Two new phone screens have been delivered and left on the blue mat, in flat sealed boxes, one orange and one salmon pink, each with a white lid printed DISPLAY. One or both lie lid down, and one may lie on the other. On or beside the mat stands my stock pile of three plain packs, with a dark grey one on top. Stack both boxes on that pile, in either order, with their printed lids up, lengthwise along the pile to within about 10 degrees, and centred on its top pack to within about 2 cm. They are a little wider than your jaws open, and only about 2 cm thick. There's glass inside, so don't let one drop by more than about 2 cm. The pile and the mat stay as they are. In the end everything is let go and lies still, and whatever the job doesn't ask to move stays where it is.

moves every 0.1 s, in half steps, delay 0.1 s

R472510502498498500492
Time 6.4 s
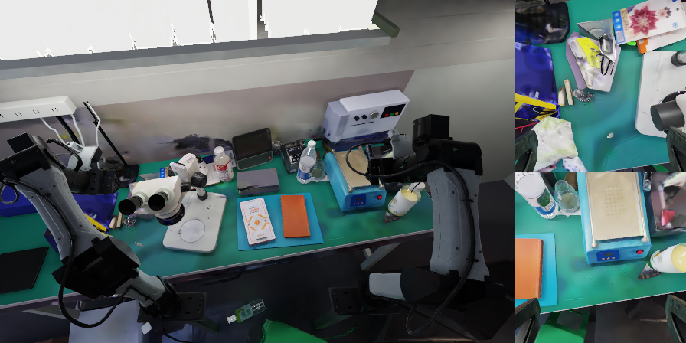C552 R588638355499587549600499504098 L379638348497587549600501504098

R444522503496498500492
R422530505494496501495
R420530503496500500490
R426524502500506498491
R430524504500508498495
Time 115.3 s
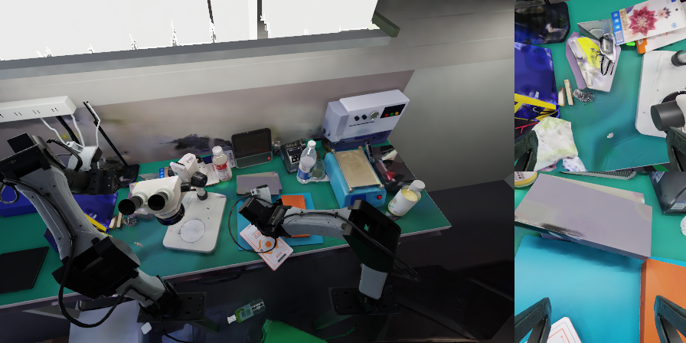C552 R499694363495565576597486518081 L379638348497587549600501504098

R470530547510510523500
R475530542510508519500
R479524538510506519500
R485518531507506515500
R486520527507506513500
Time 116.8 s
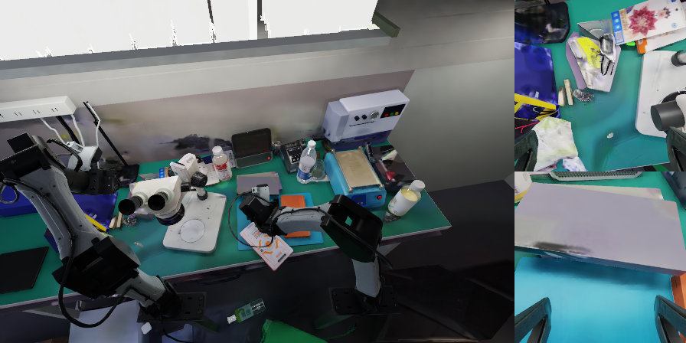C552 R496702371492561579599495514081 L379638348497587549600501504098

R493510515504504506500
R495502510502502506500
R495496506502502506500
R496492504
R498496502
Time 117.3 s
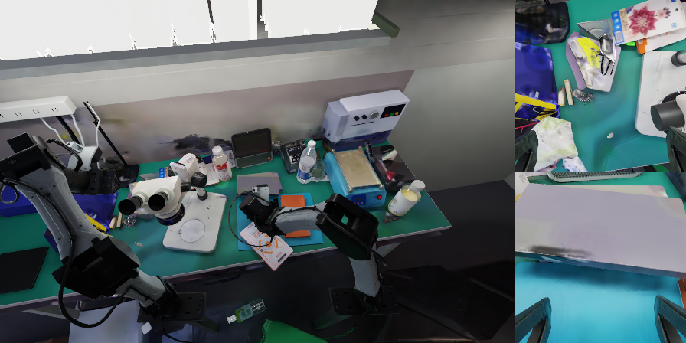C552 R496704372492560580599498512081 L379638348497587549600501504098

hold
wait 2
R499500510
R498500522
R496500528
R492500529
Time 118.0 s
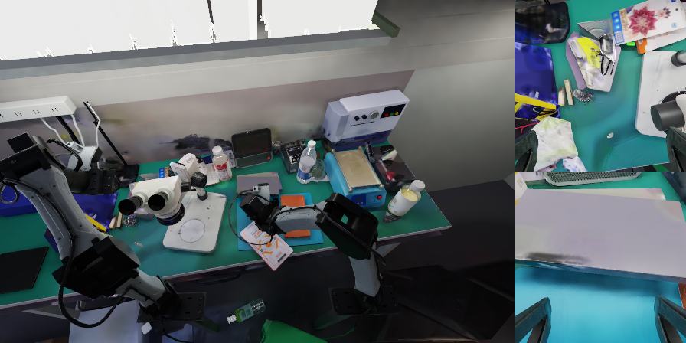C552 R496704375493560580599498510081 L379638348497587549600501504098

R488500525
R486498523
R486498523
R488498525
R488498525
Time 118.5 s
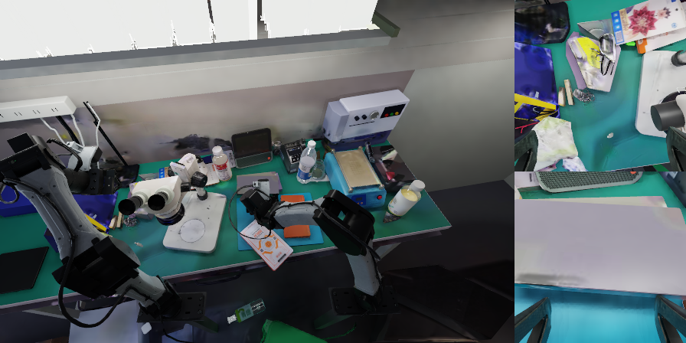C552 R496704379493560580600499510081 L379638348497587549600501504098

R486498525
R486498525
R488498525
R488500525
R490500525
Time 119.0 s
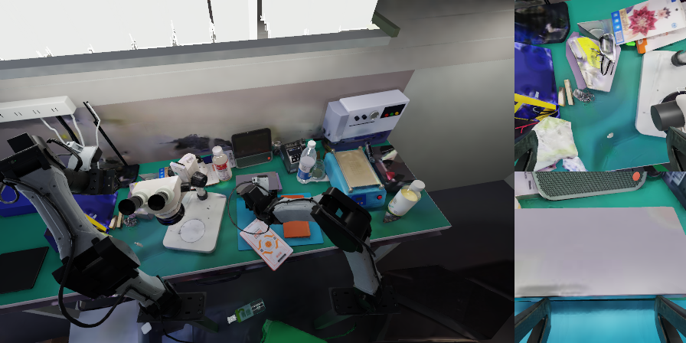C552 R495704383493560580600499510081 L379638348497587549600501504098

R492500519
R493502513
R497502492
R498500478
R501490460
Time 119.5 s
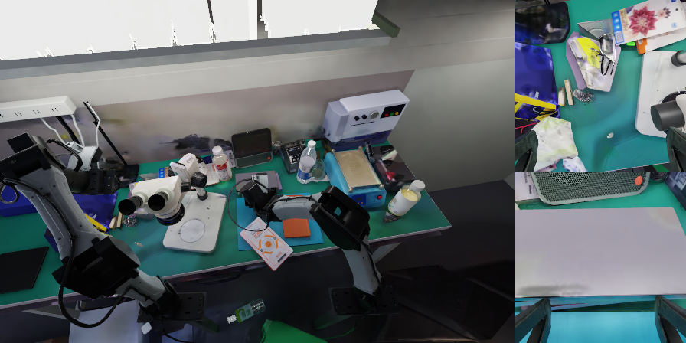C552 R495704385492560580599499510081 L379638348497587549600501504098

R504476448
R501448438
R499420436506498501500
R500428456506500503500
R506454473
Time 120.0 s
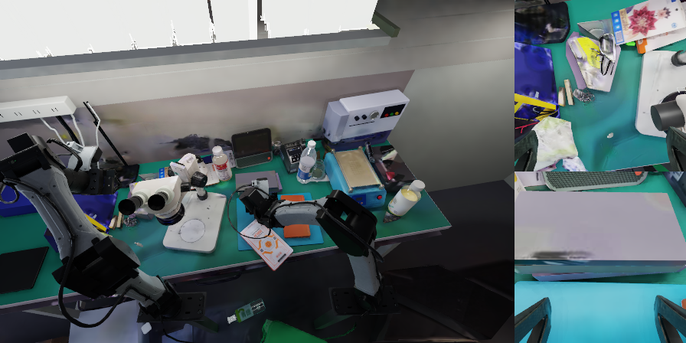C552 R494699376490560579599499513081 L379638348497587549600501504098

R511482485
R511494487499502494500
R509492489
R505488492
R499484494
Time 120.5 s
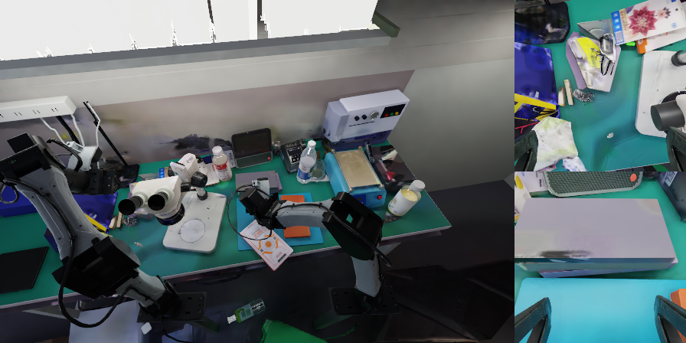C552 R496698375493561579599497511081 L379638348497587549600501504098

R498486496
R498490498
hold
hold
hold
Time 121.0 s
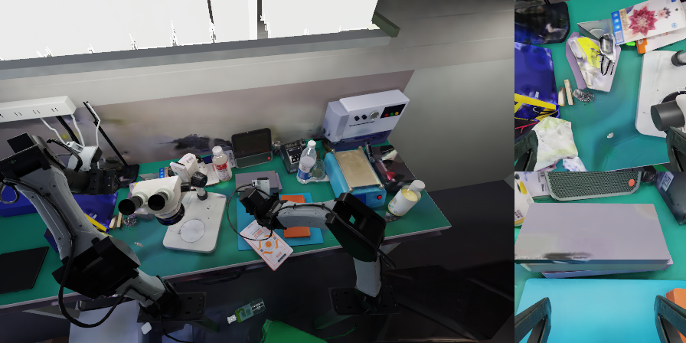C552 R496696374492560580599497511081 L379638348497587549600501504098

R506490473499492486500
R512480447498484472500
R510480449498484474500
R513474443497480468493
R523478440497478462493
R526492452495484464500
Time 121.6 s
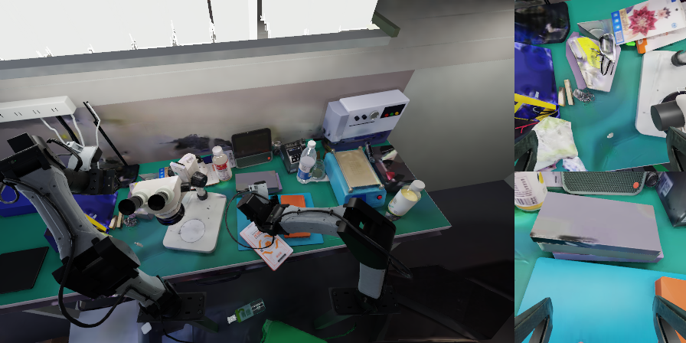C552 R497691364492562578597485521075 L379638348497587549600501504098

R523488444497480462500
R527488440496478456500
R530486427500474450492
R529482419502470448492
R534488421503470446492
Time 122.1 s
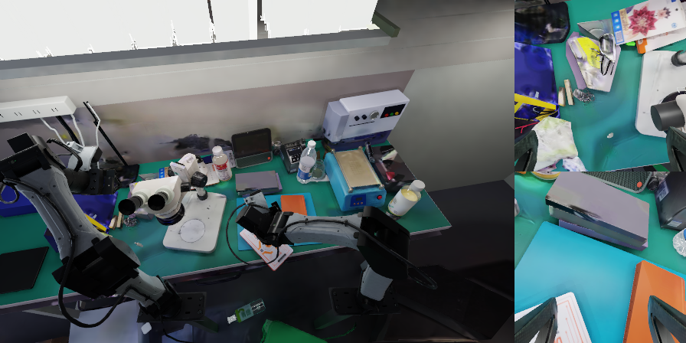C552 R499686350494563577586465536067 L379638348497587549600501504098

R538492425505470445500
R538496427507472445494
R538498429509472445500
R536498431514470447494
R539500433516470447500
